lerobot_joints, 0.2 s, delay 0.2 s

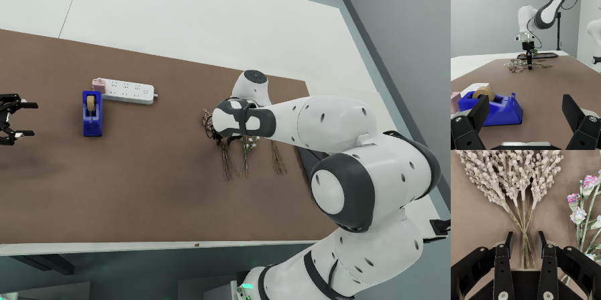R joints 32 9 -18 -132 4 140 6, 503 -280 15, -2 0 -100, 9 -100 0, 40. L joints 17 16 1 -137 -77 82 158, 455 304 126, 11 -99 1, -99 -11 -7, 88. Camera -36 -5 851, 49 -27 -82, -8 -96 27
{"right_j1.pos": 31.6, "right_j2.pos": 8.7, "right_j3.pos": -17.8, "right_j4.pos": -131.8, "right_j5.pos": 3.8, "right_j6.pos": 139.8, "right_j7.pos": 6.2, "right_grip.pos": 46, "left_j1.pos": 17.0, "left_j2.pos": 16.1, "left_j3.pos": 0.6, "left_j4.pos": -136.8, "left_j5.pos": -77.0, "left_j6.pos": 82.3, "left_j7.pos": 157.6, "left_grip.pos": 100}

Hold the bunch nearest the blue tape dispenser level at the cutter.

{"right_j1.pos": 31.5, "right_j2.pos": 9.0, "right_j3.pos": -17.7, "right_j4.pos": -132.3, "right_j5.pos": 4.4, "right_j6.pos": 141.1, "right_j7.pos": 4.6, "right_grip.pos": 45, "left_j1.pos": 17.0, "left_j2.pos": 16.1, "left_j3.pos": 0.6, "left_j4.pos": -136.8, "left_j5.pos": -77.0, "left_j6.pos": 82.3, "left_j7.pos": 157.6, "left_grip.pos": 100}
